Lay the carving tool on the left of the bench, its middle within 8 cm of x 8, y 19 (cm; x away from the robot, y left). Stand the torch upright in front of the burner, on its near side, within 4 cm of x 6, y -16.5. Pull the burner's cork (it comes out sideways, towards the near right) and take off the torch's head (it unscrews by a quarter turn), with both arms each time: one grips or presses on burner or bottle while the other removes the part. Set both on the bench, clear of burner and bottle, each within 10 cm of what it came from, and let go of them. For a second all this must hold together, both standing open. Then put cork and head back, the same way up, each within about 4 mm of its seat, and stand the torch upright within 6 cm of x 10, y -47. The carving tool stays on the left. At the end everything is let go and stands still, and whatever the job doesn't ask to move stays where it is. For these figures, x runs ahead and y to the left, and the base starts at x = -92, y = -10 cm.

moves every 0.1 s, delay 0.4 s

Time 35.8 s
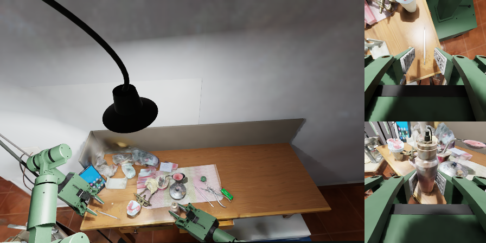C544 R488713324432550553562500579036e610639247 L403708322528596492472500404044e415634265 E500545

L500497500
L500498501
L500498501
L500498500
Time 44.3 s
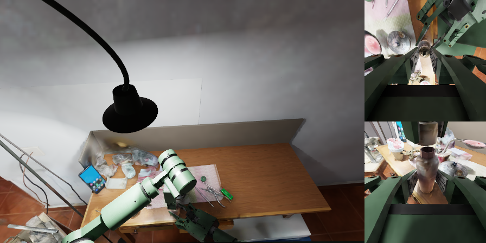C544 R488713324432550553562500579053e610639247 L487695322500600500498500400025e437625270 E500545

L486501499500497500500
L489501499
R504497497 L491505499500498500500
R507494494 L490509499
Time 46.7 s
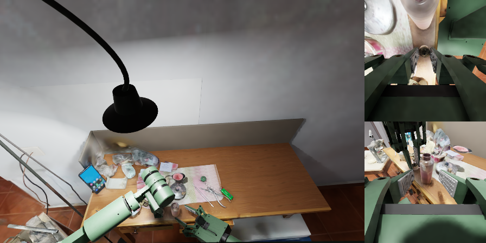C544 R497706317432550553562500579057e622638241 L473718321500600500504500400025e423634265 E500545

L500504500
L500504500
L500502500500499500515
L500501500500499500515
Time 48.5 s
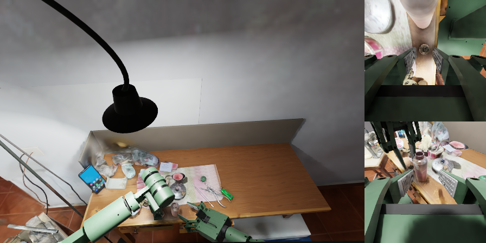C544 R501705321438561549562500578057e625634257 L473716321500600500504500400038e423634265 E500545

R506496512495500493500 L503492506501497497500
R504497510496500495500 L503494505501498498500
R502499511495499494494 L504496507501497496500
R500501513495499493494 L506495510501495494500
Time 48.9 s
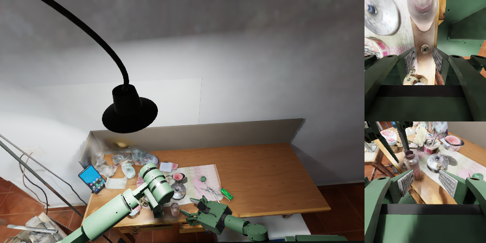C544 R504705325445571543562500579057e625629270 L474712322502600500506500400038e423633266 E500545

R499500515495499493494 L506496510501495494500
R499500510496499495500 L505497508500496495500
R497501510497498496488 L504498508500496495495
R495504511496498495494 L506497511501496495495
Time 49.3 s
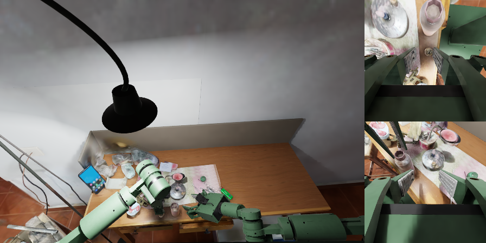C544 R505705330452579537561500579050e621623282 L476709325508600502511501401038e423634266 E500545

R493504513496498494492 L506497511501496494500
R494503510497498495500 L505497509501496495500
R495502509498499496490 L505498508501496495500
R495503509497499496494 L507498510501495494500
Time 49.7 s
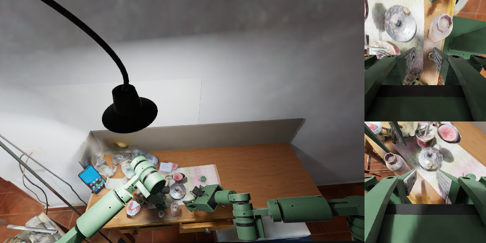C544 R504707334458585531559500581037e614618291 L478708329516599504517501401033e422634265 E500545

R494503508497498496494 L506497511501495494500
R496501506498499498500 L504498508501497496500
R498500503 L504499507501497496495
L506499508501496495495
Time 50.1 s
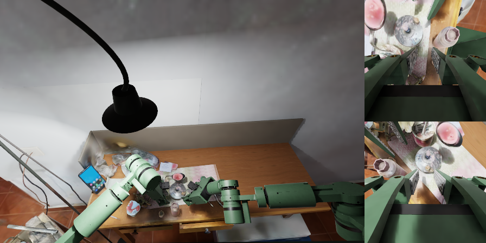C544 R502708338464590526557500582028e606613297 L481707334524597507523501403032e421634265 E500545

L505499508500496495500
L505499507500496496500
L504499506501497497500
L504500505501497497500
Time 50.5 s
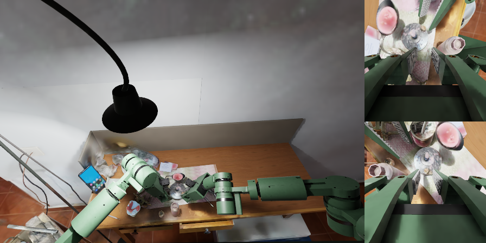C544 R501709340465591524556500583029e602611299 L483706338531595510528501404027e420635264 E500545

L504500505501497496500
L503500504501497497500
L503500504501498498500
L503500504501498497500
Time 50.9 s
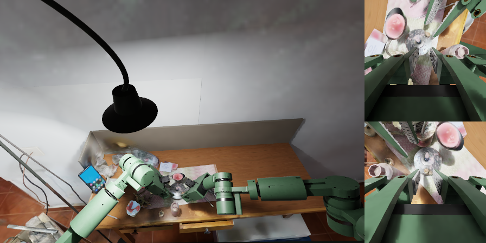C544 R501709340465591524556500583029e602611299 L485706340535593513533500406027e420635263 E500545

L503500503501498497500
L502501502501498498500
L502501502
L502500502500498498500
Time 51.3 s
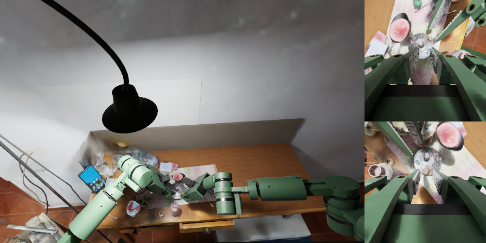C544 R501709340465591524556500583029e602611299 L487705342539591516537500407027e420636261 E500545

L502499503
hold
L501500501501499499500
L501500502
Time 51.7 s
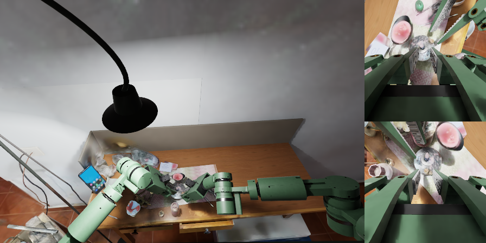C544 R501709340465591524556500583029e602611299 L488706344541589518539500408027e420636260 E500545

L501501501500499499500
L501500502
L501500502500498499500
L502500502501498498500
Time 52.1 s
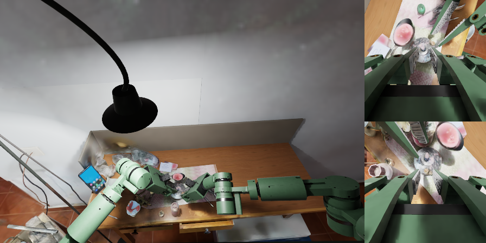C544 R501709340465591524556500583029e602611299 L488706344542589519540500408027e420636260 E500545

L502501501
L501501501500499499500
L501500502
L502500502500499499500
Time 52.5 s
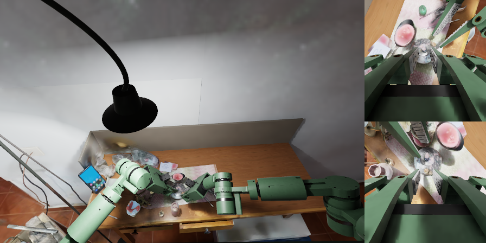C544 R501709340465591524556500583029e602611299 L489705345544588521542500409027e420636259 E500545

L501500501
hold
hold
hold
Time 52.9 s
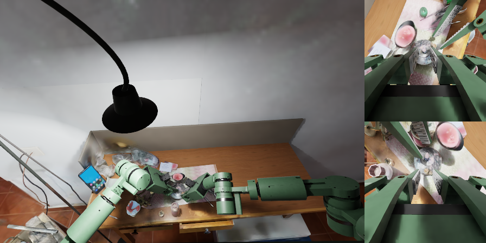C544 R501709340465591524556500583029e602611299 L489706346545587521543500410027e420636258 E500545

hold
R498504501 L502504501
R496507501 L504507502
R498505500 L503505501
R498504501 L503504501
R497506501 L504506502
R498505501 L503505501
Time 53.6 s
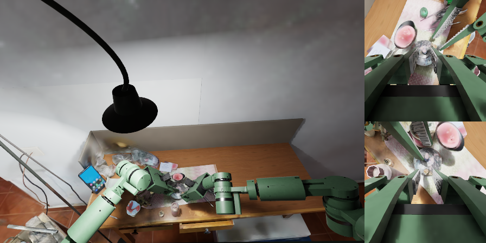C544 R500710340465591524556500583029e601611299 L490707346545587521543500410027e420636259 E500545

R499504501 L502504501500500500495
R498505501 L502505501500500500495
R498504500 L502504501
R499503500 L502503501
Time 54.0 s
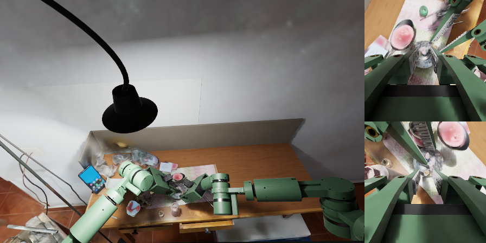C544 R500712341465591524556500583029e599611298 L492709347545587521543500410027e421636259 E500545

R499503501 L502503501
R499502500500500500493 L501502501500500500493
R500501500500500500493 L500500500500500500493
R500500500500500500485 L500499500500500500488
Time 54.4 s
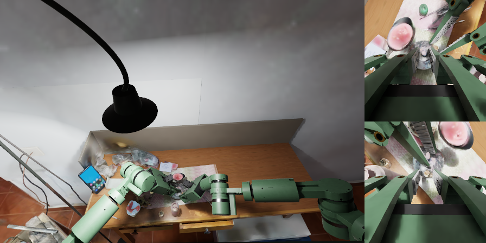C544 R499714341465591524556500583029e598612298 L492711347545587521543500410021e421636260 E500545

R500500500500500500488 L500500500500500500491
R500500500500500500489 L500500500500500500493
R500500499500500500492 L500500500500500500494
R500500499500500500495 L500500500500500500495
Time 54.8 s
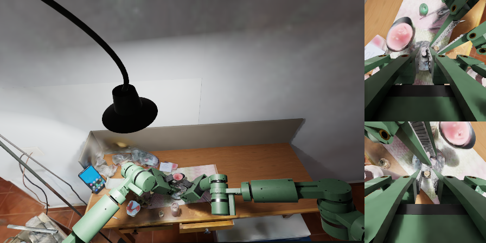C544 R499714341465591524556500583018e598612298 L493712347545587521543500410011e421636260 E500545

R500500500500500500495 L500500500500500500495
R502500499
R503500498
R503500498
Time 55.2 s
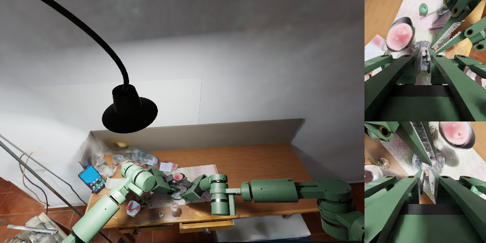C544 R499714341465591524556500583012e598612298 L493712347545587521543500410009e422636260 E500545

R503500498
R503500498
R503501498
R502501498
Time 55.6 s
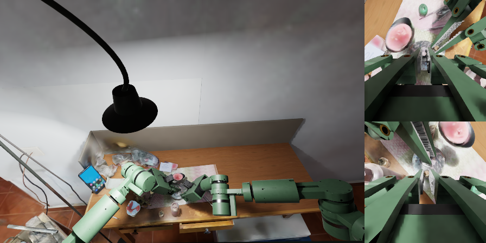C544 R500714341465590524556500583012e599612298 L493712347545587521543499410009e422636260 E500545

R502500498
R502500499
R503500499
R503500499
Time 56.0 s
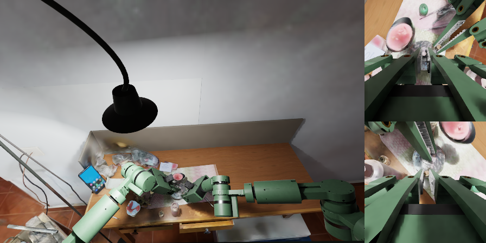C544 R500714340465591524556500583012e600613297 L493712347545587521543500410009e422636260 E500545

R502500499
R501499499
R501498500
R502498500
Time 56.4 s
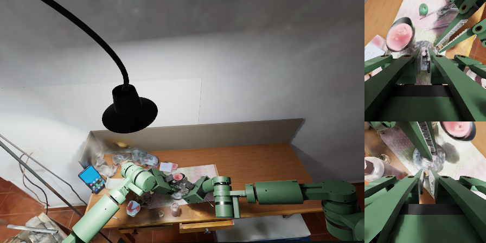C544 R501714339465591524556500583012e601613297 L493712347545587521543500410009e422636260 E500545

R502498500
hold
hold
hold
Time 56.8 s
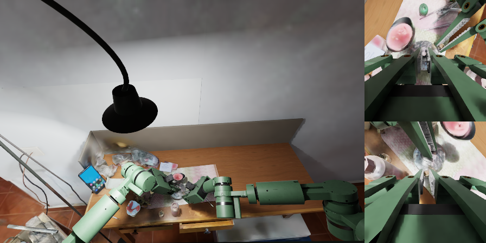C544 R502714339465591524556500583012e602613297 L493712347545587521543500410009e422636260 E500545

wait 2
R501501495
R502502490
R501502493
R501503494
R501503492
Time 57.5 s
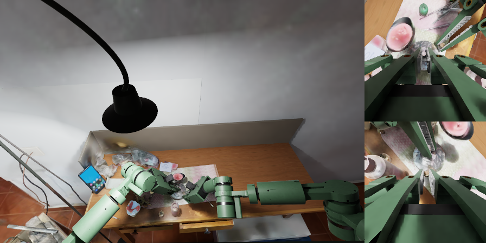C544 R502714338465591524556500583012e602613297 L493712347545587521543500410009e422636260 E500545

R501503492
R501503493
R502503493
R502503493
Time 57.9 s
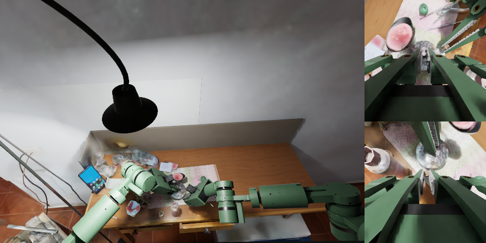C544 R503715335465591524556500583012e604614296 L493712347545587521543500410009e422636260 E500545

R501502495
R500502496
R500503497
R501504497
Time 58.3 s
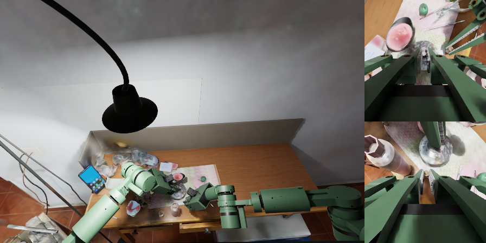C544 R503716332465591524556500583011e605616294 L493712347545587521543500410009e422636260 E500545

R501504497
R501503497
R500502498
R500503498
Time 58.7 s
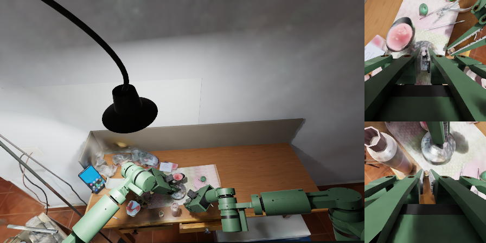C544 R503717331465591524556500583011e605617294 L493712347545587521543500410009e422636260 E500545

R500503498
R500502499
R500502499
R500503499
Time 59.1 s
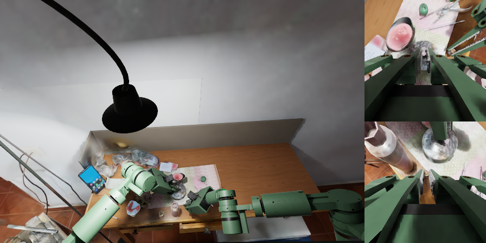C544 R504718330465591524556500583011e605617293 L493712347545587521543500410009e422636260 E500545

R501503499
R501502499
R500502499
R500502499
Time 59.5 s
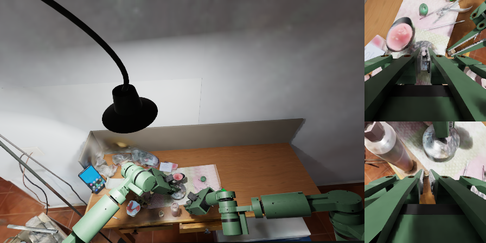C544 R504719329465591524556500583011e605618292 L493712347545587521543500410009e422636260 E500545

R500502499
R500503500
R500503500
R500502500
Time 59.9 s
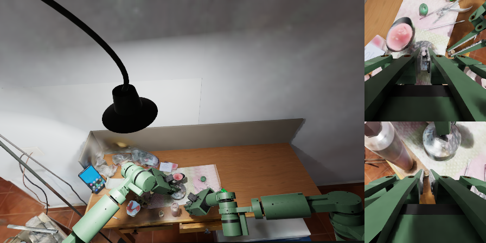C544 R504720329465591524556500583011e605618292 L493712347545587521543500410009e422636260 E500545

R500501500500500500520 L500500500500500500517
R500500500500500500520 L500500500500500500517
R500500500500500500517 L500500500500500500515
L500500500500500500505
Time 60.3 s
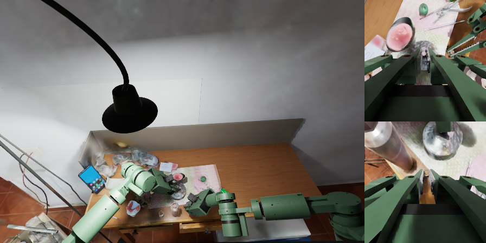C544 R504721329465591524557500582011e605618292 L493712347545587521543500410009e422636260 E500545

hold
hold
hold
hold
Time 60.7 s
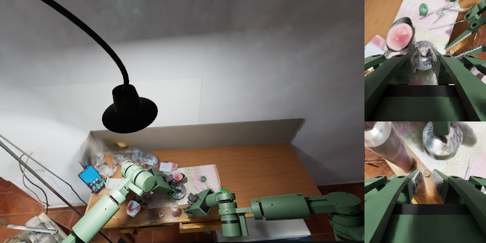C544 R504721329465591524557500582029e605619292 L493712347545587521543500410024e422636260 E500545

hold
hold
hold
hold
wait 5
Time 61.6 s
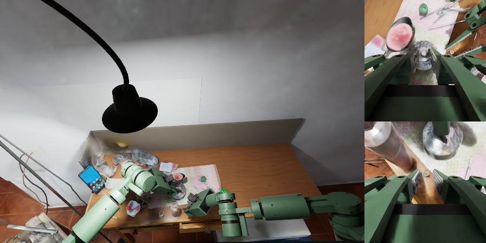C544 R504721329465591524557500582029e605619292 L493712347545587521543500410024e422636260 E500545

hold
hold
hold
hold
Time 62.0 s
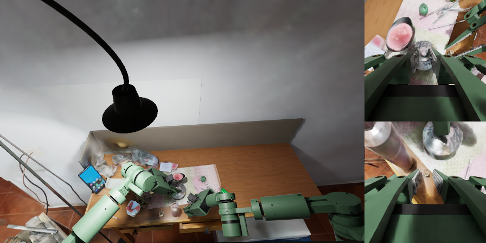C544 R504721329465591524557500582029e605619292 L493712347545587521543500410024e422636260 E500545

R500500500500500500493 L500500500500500500493
R500500500500500500493 L500500500500500500493
R500500500500500500485 L500500500500500500487
R500500500500500500487 L500500500500500500490
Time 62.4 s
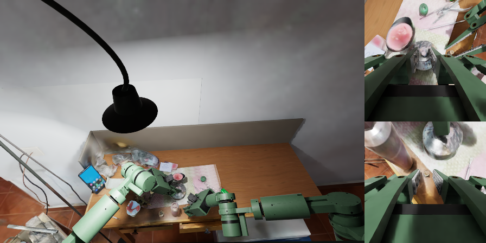C544 R504721329465591524557500582029e605619292 L493712347545587521543500410024e422636260 E500545

R500500500500500500489 L500500500500500500491
R500500500500500500492 L500500500500500500494
R500500500500500500495 L500500500500500500495
R500500500500500500495 L500500500500500500495
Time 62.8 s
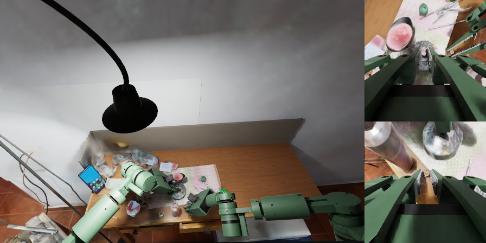C544 R504721329465591524557500582012e605619292 L493712347545587521543500410009e422636260 E500545

R500495501
R500490503
R500493502
R499497505
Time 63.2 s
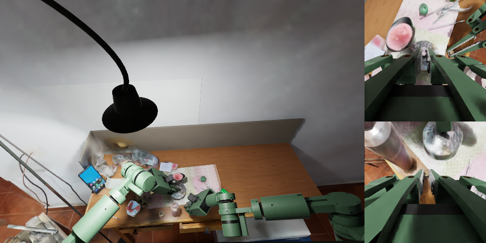C544 R504721329465591524557500582012e605618292 L493712347545587521543500410009e422636260 E500545

R499497508
R500496508
R500497507
R500498507
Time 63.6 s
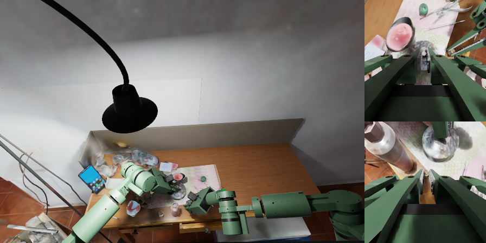C544 R504719330465591524556500583012e605617293 L493712347545587521543500410009e422636260 E500545

R500497506
R500497505
R500498505
R499498505
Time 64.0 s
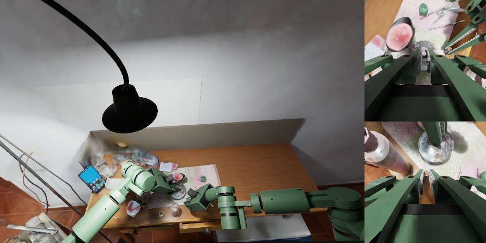C544 R504717333465591524556500583012e604616294 L493712347545587521543500410009e422636260 E500545

R499498504
R500499504
R500499504
R500498503
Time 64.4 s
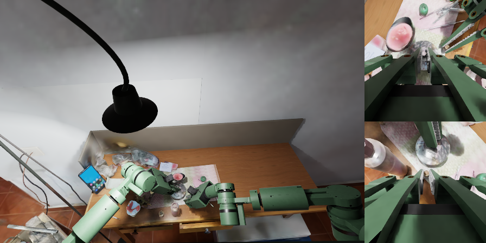C544 R504716336465591524557500583012e604615295 L493712347545587521543500410009e422636260 E500545

R500498502
R500499502
R499498502
R499498501
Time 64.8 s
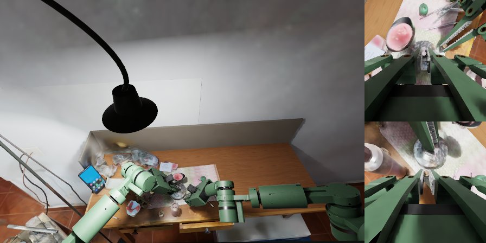C544 R503716337465591524557500582012e603614296 L493712347545587521543500410009e422636260 E500545

R500498501
R500498501
R499498501
R499498501
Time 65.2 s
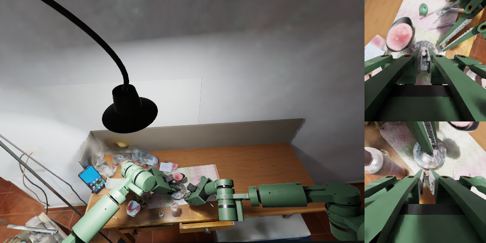C544 R503715338465591524557500582012e603614296 L493712347545587521543500410009e422636260 E500545

R499498502
R500498502
R500497501
hold
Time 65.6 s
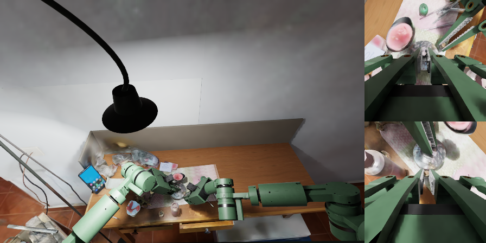C544 R503714338465591524557500583012e603614297 L493712347545587521543500410009e422636260 E500545

hold
hold
hold
hold
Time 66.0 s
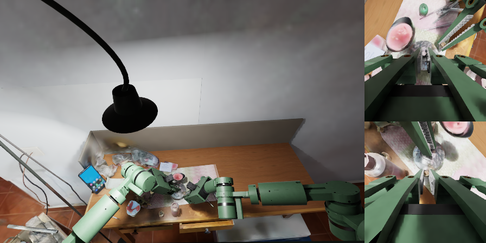C544 R503713338465591524556500583012e603613297 L493712347545587521543500410009e422636260 E500545

R497500502
R495500504
R495500503
R496500503
R496500503
R497500502
R497500501
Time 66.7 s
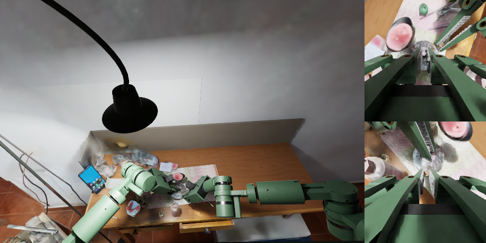C544 R501713340465591524557500582012e601613297 L493712347545587521543500410009e422636260 E500545

R496500502
R497499502
R497499501
R496499502
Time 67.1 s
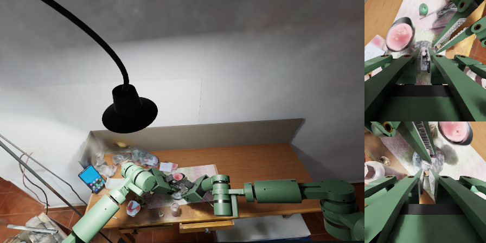C544 R500714340465591524557500582012e600612297 L493712347545587521543500410009e422636260 E500545

R497499502
R497499501
R496499501
R496499502
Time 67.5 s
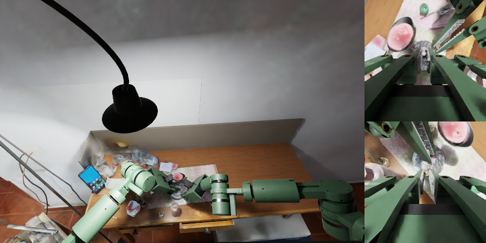C544 R500714341466591524557500582011e598612298 L492712348545587522543500410009e421636260 E500545

R496499501
R497499500
R498499500e499496503
R499499500e500496503
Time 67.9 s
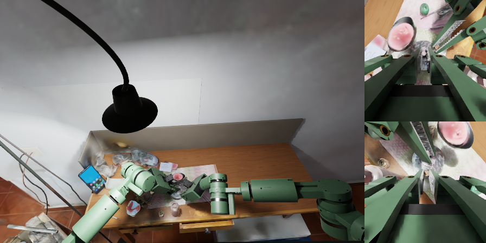C544 R499714342466591524557500582011e597612298 L492712347545587522543500410009e421636260 E500545

R500499500
R501500499
hold
R500500499
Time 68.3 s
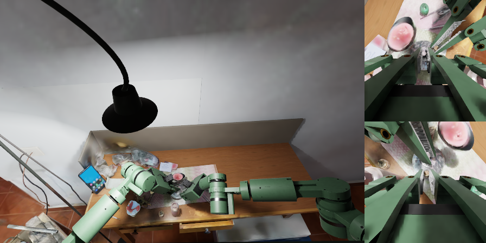C544 R499714342466591524557500582012e597611298 L492712348545587522543500410009e421636260 E500545

R501500499
R501500499
R501500499
R502501499
